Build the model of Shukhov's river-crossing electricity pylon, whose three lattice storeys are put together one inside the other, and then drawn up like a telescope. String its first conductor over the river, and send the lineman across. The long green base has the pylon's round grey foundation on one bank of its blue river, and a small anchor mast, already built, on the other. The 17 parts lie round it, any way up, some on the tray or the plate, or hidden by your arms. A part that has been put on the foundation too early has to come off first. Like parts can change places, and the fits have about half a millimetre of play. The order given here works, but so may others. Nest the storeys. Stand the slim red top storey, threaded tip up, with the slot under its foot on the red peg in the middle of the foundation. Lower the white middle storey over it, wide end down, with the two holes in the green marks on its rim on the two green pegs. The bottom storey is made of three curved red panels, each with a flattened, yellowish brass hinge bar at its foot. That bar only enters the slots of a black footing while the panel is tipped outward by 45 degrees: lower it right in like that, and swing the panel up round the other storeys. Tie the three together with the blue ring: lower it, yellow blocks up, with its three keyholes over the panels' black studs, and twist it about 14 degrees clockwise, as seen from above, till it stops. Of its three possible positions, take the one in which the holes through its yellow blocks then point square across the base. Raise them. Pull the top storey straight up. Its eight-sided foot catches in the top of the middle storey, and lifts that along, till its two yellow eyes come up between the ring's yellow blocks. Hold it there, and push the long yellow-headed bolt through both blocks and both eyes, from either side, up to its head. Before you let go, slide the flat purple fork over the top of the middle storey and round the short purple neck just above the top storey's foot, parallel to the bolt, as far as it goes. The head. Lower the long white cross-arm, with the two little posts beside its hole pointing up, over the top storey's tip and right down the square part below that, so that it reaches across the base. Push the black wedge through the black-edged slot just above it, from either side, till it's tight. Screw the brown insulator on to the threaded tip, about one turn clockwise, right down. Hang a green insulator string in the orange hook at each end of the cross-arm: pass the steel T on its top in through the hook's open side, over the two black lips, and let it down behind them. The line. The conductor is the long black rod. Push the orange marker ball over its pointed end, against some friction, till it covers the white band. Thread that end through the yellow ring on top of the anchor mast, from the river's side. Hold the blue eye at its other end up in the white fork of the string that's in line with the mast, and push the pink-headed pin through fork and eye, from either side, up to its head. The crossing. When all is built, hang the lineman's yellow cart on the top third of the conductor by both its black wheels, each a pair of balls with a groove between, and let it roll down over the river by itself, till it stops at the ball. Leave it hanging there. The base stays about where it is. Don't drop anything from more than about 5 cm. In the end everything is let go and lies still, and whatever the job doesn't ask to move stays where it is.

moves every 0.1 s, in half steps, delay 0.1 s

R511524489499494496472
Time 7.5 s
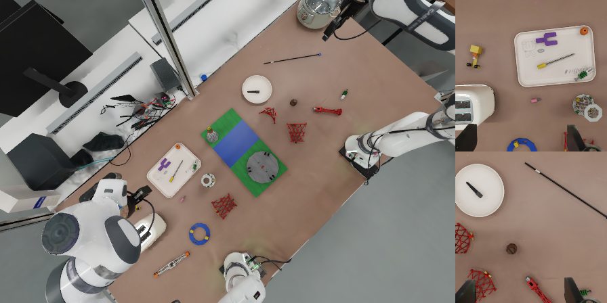C582 R611676399499600501572500570085e691629312 L418675228490599505574504567084e498629134

R522550477496490490472
R540590458493482485474
R557620444490474479489
R573638431490468476500
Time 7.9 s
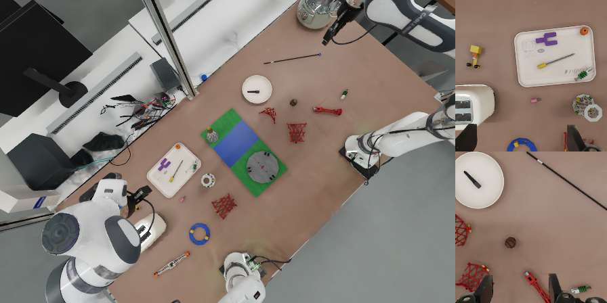C582 R614686396505600496568499573057e692628311 L418675228490599505574504567084e498629134

R582644424491466475500
R588644418491464475500
R589644417493464476500
R589642417493464476500
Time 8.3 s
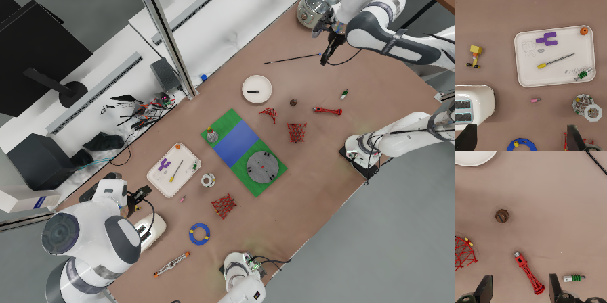C582 R622706387518598491557497582057e693628309 L418675228490599505574504567084e498629134

R588642418493464476500
R588642421490462476500
R587640422490462476500
R585640424490462476500
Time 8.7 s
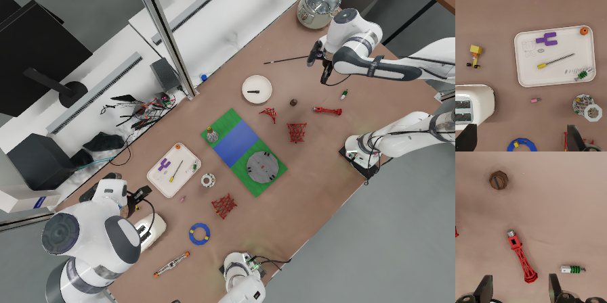C582 R634732374534593488540497591057e694627306 L418675228490599505574504567084e498629134

R582640427490464476500
R574630435490466479500
R567622442490468479500
R552598458491472483500
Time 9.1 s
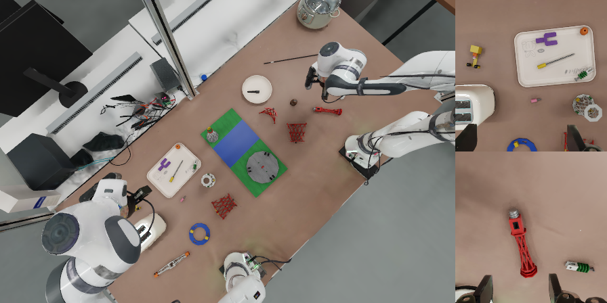C582 R646752364547588489525498597057e692628307 L418675228490599505574504567084e498629134

R541580467493478487500
R524546484496484493500
R514522494499488496500
R507504501500492500500
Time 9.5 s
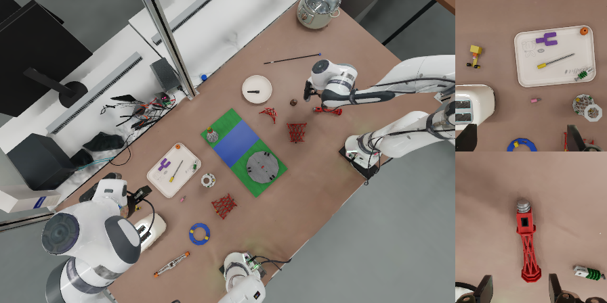C582 R650762359553584490518500598057e689629309 L418675228490599505574504567084e498629134

R503498503500494500500
R503496503500494500500
R503496503500494500500
R503496503
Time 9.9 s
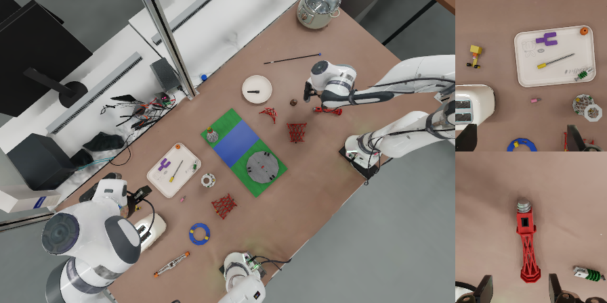C582 R650763359553584490517501599057e689629310 L418675228490599505574504567084e498629134

R501498501
hold
hold
hold
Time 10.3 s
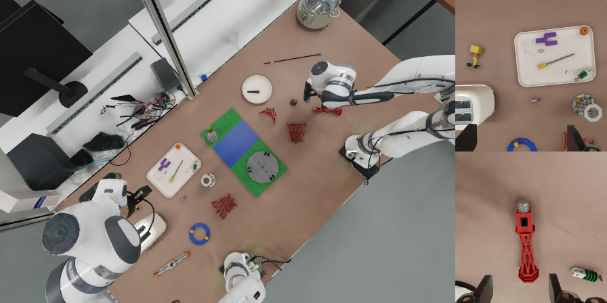C582 R650762360553584491515500599057e689629309 L418675228490599505574504567084e498629134

hold
hold
hold
hold
R503498500
R503498500
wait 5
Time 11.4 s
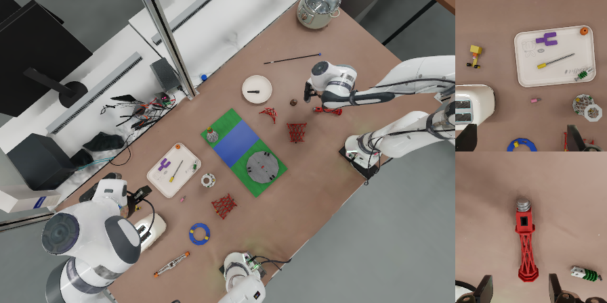C582 R650762359553584491515500599057e689629309 L418675228490599505574504567084e498629134

hold
R513520498
R527540495
R542562494
R551576491
R554584491
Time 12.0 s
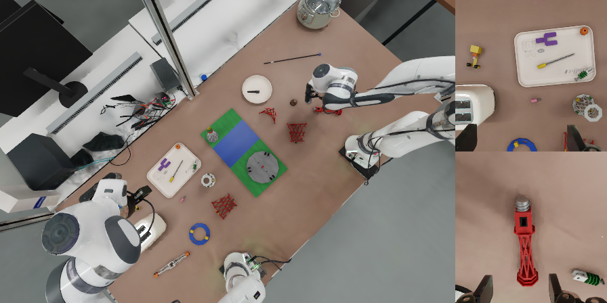C582 R655768359553585492514500599057e689629310 L418675228490599505574504567084e498629134

R552588492
R548588494501504499500
R544582495
R535568495500506497500
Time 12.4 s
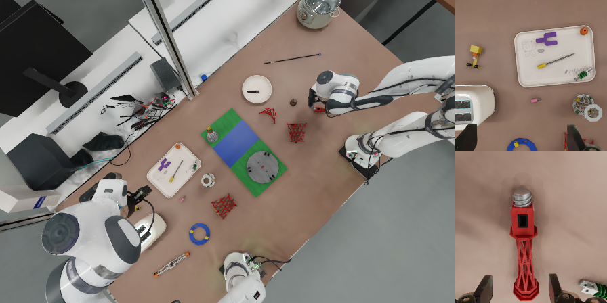C582 R663779357552585493512500599057e688630312 L418675228490599505574504567084e498629134

R528558497501506496500
R523548500501506496500
R518542501503506497500
R516536501503508497500
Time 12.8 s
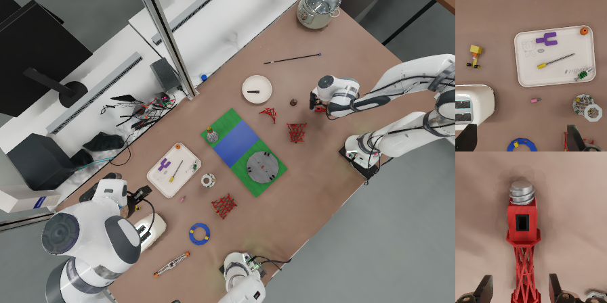C582 R667785356552585493512501599057e686631316 L418675228490599505574504567084e498629134

R513534501503508497500
R511532503503508497500
R511532503501508496500
R511532503501506496500
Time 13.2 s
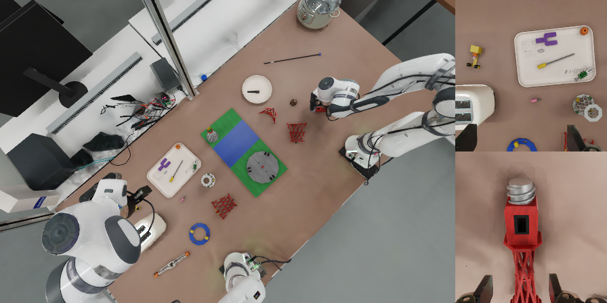C582 R668788356552585493512501599057e685631317 L418675228490599505574504567084e498629134

R511534503501506496500
R509530503503508497500
R506524503503508497500
R506518503503508497500
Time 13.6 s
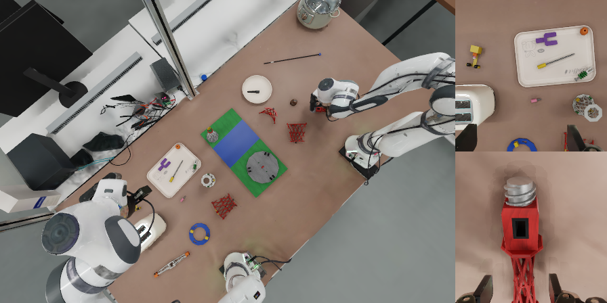C582 R669790356552585493512501599057e684632319 L418675228490599505574504567084e498629134

R504516504501506496500
R503514503501506496500
R503514503501506496500
R503514503501506496500
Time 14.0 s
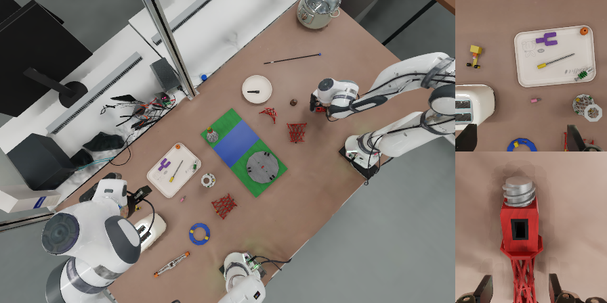C582 R670790356552585493513501599057e684632320 L418675228490599505574504567084e498629134

R499512504
R496508507
R493502507
R493498507
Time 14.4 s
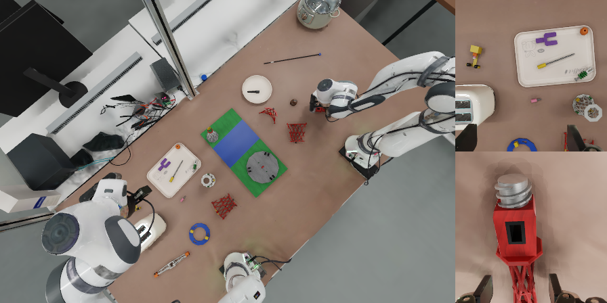C582 R670792356553584492515500599057e682633321 L418675228490599505574504567084e498629134

R496496501
R499496499
R503496497
R503496497
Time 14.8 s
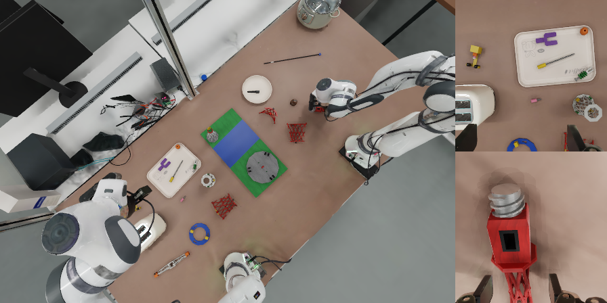C582 R669792357553585492515500599057e682634322 L418675228490599505574504567084e498629134

R503496497
R503496497
R503496497
R501496499
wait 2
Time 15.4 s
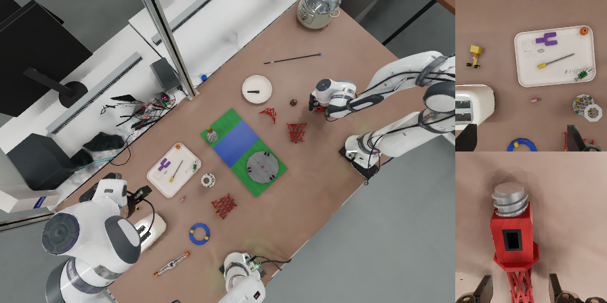C582 R670792356553584492515500599057e682633321 L418675228490599505574504567084e498629134

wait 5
R487476502
R473454505
R453424505
R438404504
R426392501
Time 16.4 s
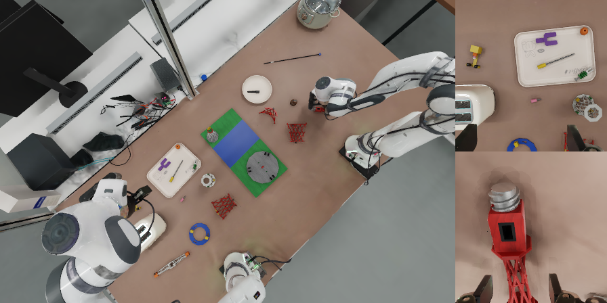C582 R667787358555583493516498599057e683632319 L418675228490599505574504567084e498629134

R425388500494498506500
R428394500494498506500
R432402498493498504500
R442422497493498504500
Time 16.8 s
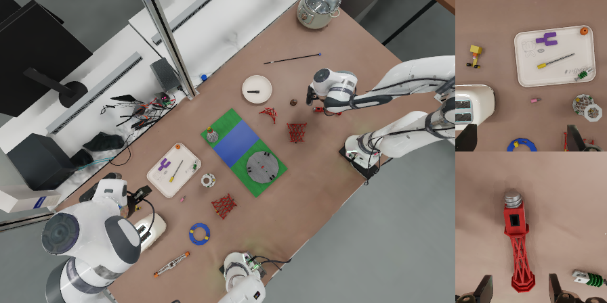C582 R656768360554584495516496599057e689629310 L418675228490599505574504567084e498629134

R449438495490498504500
R465466493490498504500
R477486492490498504500
R486498489490498504500
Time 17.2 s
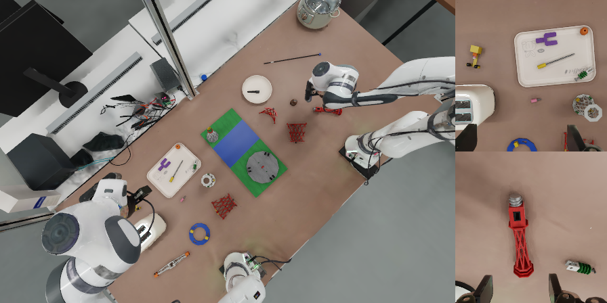C582 R651760361554584495516495599057e690628307 L418675228490599505574504567084e498629134

R490504487490498504500
R490504487490498504500
R490504487490498504500
R491504492492498503500
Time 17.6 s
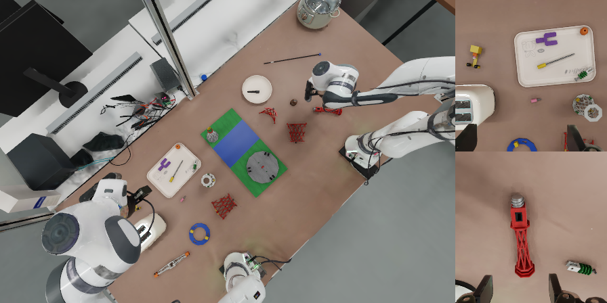C582 R651760360554584494516497599057e690628307 L418675228490599505574504567084e498629134

R494502497
hold
R499502504
hold
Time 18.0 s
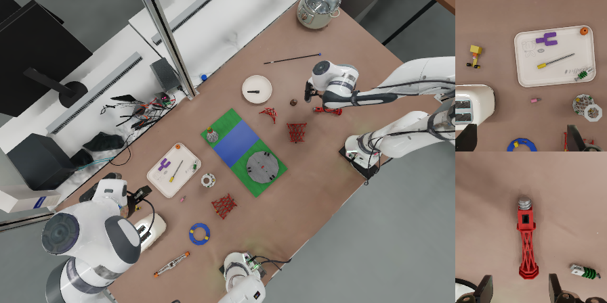C582 R650760359553585492515500599057e690628307 L418675228490599505574504567084e498629134

hold
hold
hold
hold
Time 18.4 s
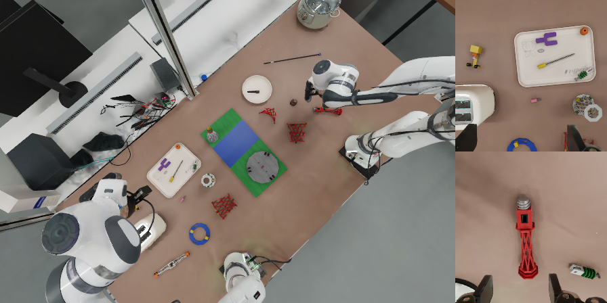C582 R650760359553585492515500599057e690628308 L418675228490599505574504567084e498629134

hold
hold
hold
hold
hold
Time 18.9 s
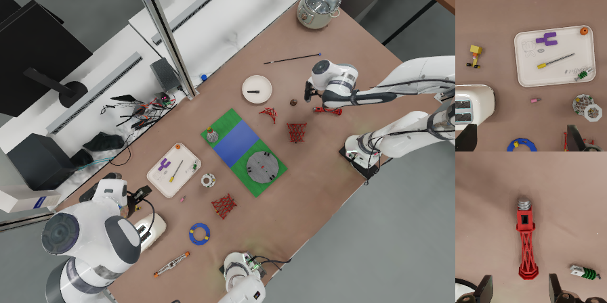C582 R650760359553584491515501599057e690628308 L418675228490599505574504567084e498629134

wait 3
R507508498
R513516498
R517524497
R517526497
R518528498
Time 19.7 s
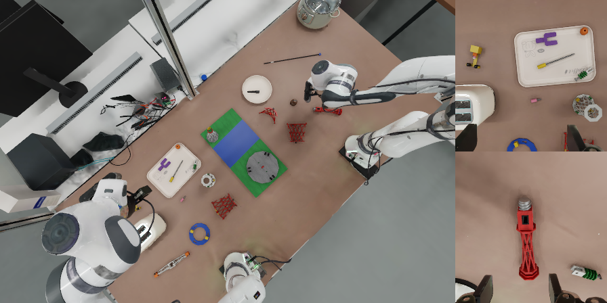C582 R650761359553584491515501599057e689629309 L418675228490599505574504567084e498629134

R518528498
R520528500
R520528500
R518526501506498503500
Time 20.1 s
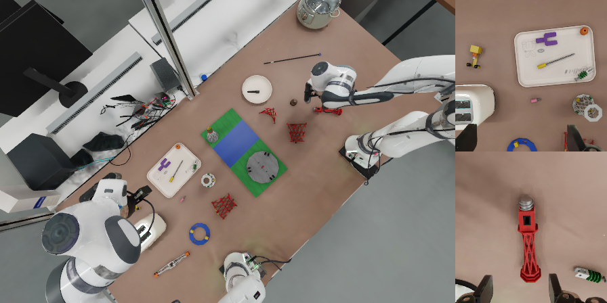C582 R652764358554584489516502599057e688629310 L418675228490599505574504567084e498629134

R516520504506498503500
R514514505507498501500
R513512507507498501500
R513510507507498501500
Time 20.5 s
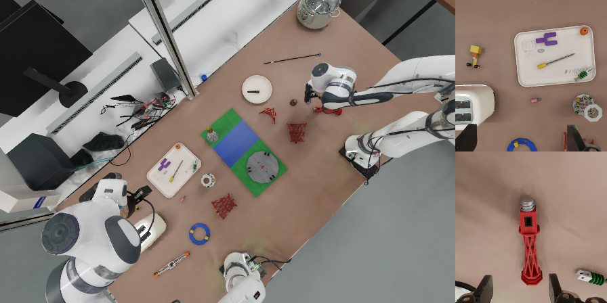C582 R652765358553584489516503599057e688629310 L418675228490599505574504567084e498629134

R513510507507498501500
R513508507506498500500
R511504505
R506498503
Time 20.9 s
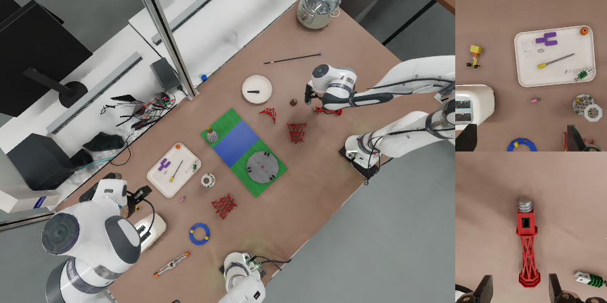C582 R654767359553584491515501599057e688629310 L418675228490599505574504567084e498629134

R501496501
R499494501
R499494499
R499494499
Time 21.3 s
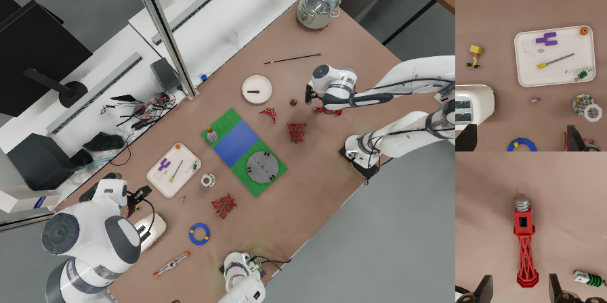C582 R654767359553584492515500599057e689629310 L418675228490599505574504567084e498629134

R499494499
R499494499
R500496497
hold
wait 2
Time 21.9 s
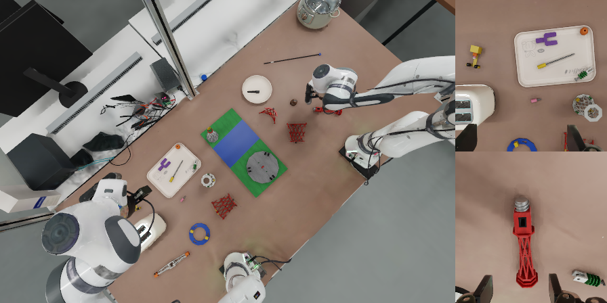C582 R654767359553585492515500599057e689629310 L418675228490599505574504567084e498629134

hold
hold
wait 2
R513520498
R527540495
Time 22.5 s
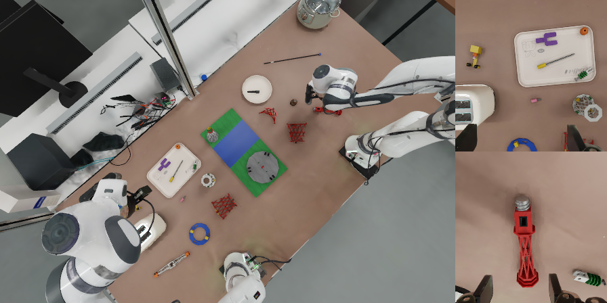C582 R654767359553584492515500599057e689629310 L418675228490599505574504567084e498629134

R540564494
R547584495
R549592495
R545590496
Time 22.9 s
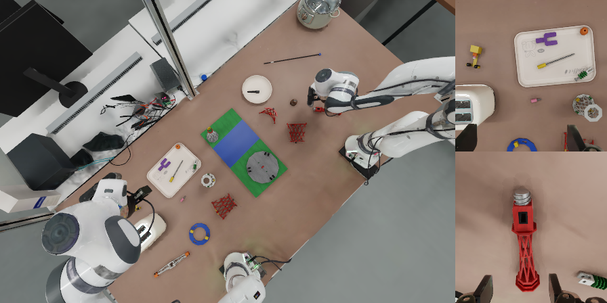C582 R661775357553584493514499599057e689629311 L418675228490599505574504567084e498629134

R534578499
R525566502
R520556505
R517550505
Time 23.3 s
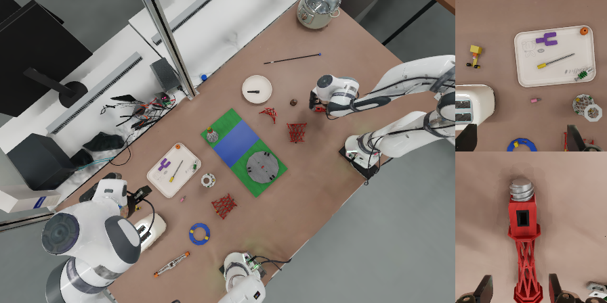C582 R666783356554584493514499599057e686630314 L418675228490599505574504567084e498629134

R514542505
R510540504
R507538504
R507538504
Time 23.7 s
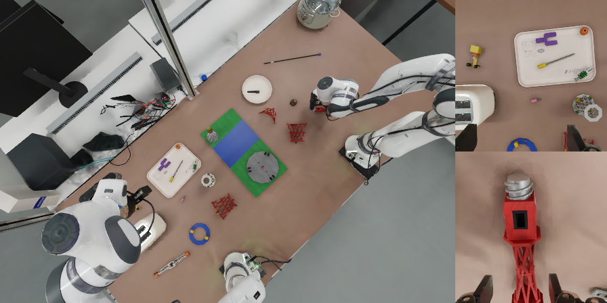C582 R668786356554584493514499599057e685631317 L418675228490599505574504567084e498629134

R506534506
R506534506
R506534506
R503532506
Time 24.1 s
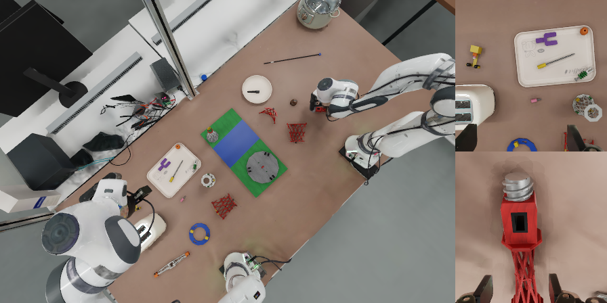C582 R669788356554584493514499599057e684632318 L418675228490599505574504567084e498629134

R501528504
R500526506
R500522506
R500522506
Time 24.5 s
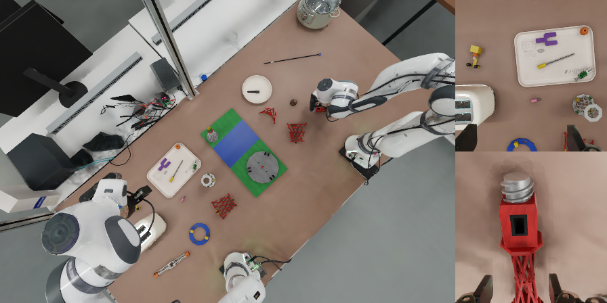C582 R670789356554584493514499599057e683632319 L418675228490599505574504567084e498629134

R500520506
R499520504
R497514503
R496508501
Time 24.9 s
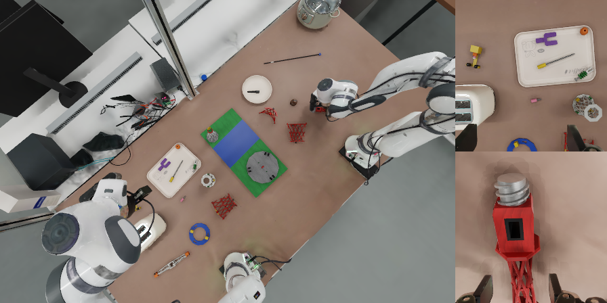C582 R671792356553584492515500599057e683633320 L418675228490599505574504567084e498629134

R493500504
R490496504
R493494504
R497496503
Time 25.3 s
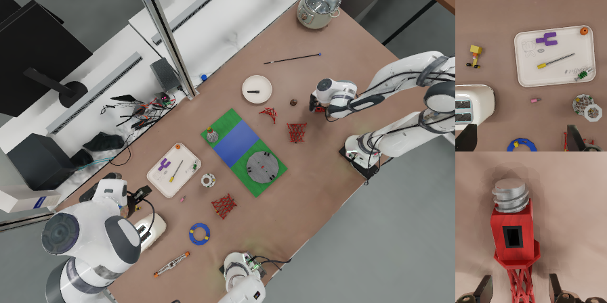C582 R669792356553585492515500599057e682633322 L418675228490599505574504567084e498629134

R503496500
R504496499
R504498499
R504498499
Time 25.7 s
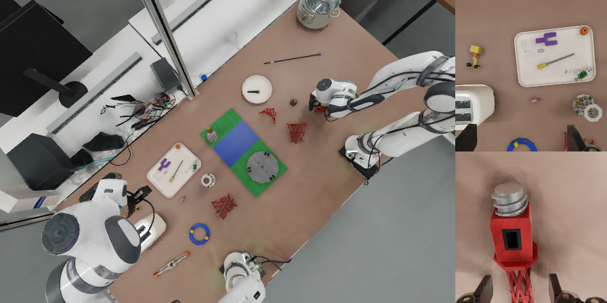C582 R669792357553585492515500599057e682633322 L418675228490599505574504567084e498629134

hold
hold
hold
hold
R500498500500500500460
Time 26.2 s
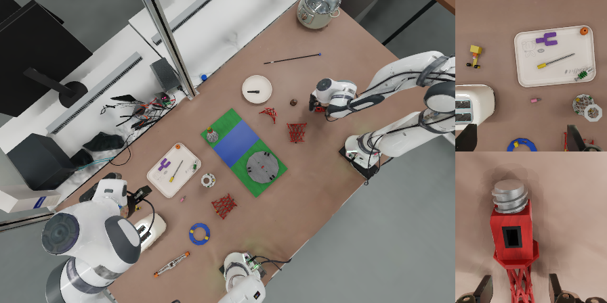C582 R670792356553584492515500599057e682633322 L418675228490599505574504567084e498629134

R500498500500500500460
R499498501500500500460
R499498501501500501461
R500498500501500501475
